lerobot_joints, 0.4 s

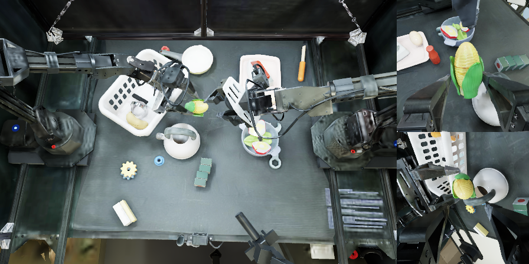R joints 1 -10 27 -28 34 142, 36 -31 211, 24 65 -73, -43 -60 -68, 53. L joints 25 -1 36 -79 36 105, 65 29 160, -29 -79 -53, -94 35 -1, 44. Camera -279 -2 925, 32 2 -95, 2 -100 -1
{"right_j1.pos": 1.3, "right_j2.pos": -10.0, "right_j3.pos": 27.2, "right_j4.pos": -28.2, "right_j5.pos": 33.8, "right_j6.pos": 142.3, "right_grip.pos": 86, "left_j1.pos": 24.7, "left_j2.pos": -1.2, "left_j3.pos": 35.8, "left_j4.pos": -79.3, "left_j5.pos": 35.5, "left_j6.pos": 105.0, "left_grip.pos": 73}

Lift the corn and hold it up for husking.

{"right_j1.pos": -0.1, "right_j2.pos": -7.0, "right_j3.pos": 28.4, "right_j4.pos": -34.3, "right_j5.pos": 27.8, "right_j6.pos": 146.0, "right_grip.pos": 86, "left_j1.pos": 24.7, "left_j2.pos": -1.2, "left_j3.pos": 35.8, "left_j4.pos": -79.3, "left_j5.pos": 35.6, "left_j6.pos": 105.0, "left_grip.pos": 0}
